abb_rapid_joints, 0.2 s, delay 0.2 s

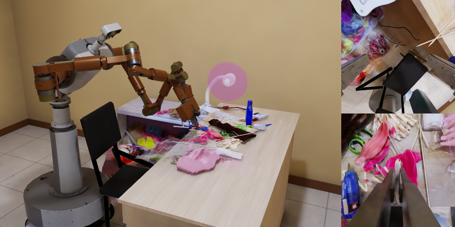R joints 50 107 -32 -40 86 65 90, 596 86 84, 51 -1 -86, -13 -99 -6, 3. L joints 5 89 -99 -117 11 141 -40, 427 452 61, 23 0 -97, 63 -76 15, 84. Camera 1074 -1681 824, -32 88 -34, 94 34 0
T_ROB_R: MoveAbsJ [50.4,107.1,-32.4,-39.9,86.2,64.8,89.7], vmax, fine, tool0;
T_ROB_R: g_MoveTo 3.2;
T_ROB_L: MoveAbsJ [5.4,88.8,-98.6,-116.9,11.2,140.5,-40.5], vmax, fine, tool0;
T_ROB_L: g_MoveTo 83.7;

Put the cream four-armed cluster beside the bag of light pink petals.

T_ROB_R: MoveAbsJ [57.8,95.0,-31.4,-56.6,83.8,65.8,97.4], vmax, fine, tool0;
T_ROB_R: g_MoveTo 0.0;
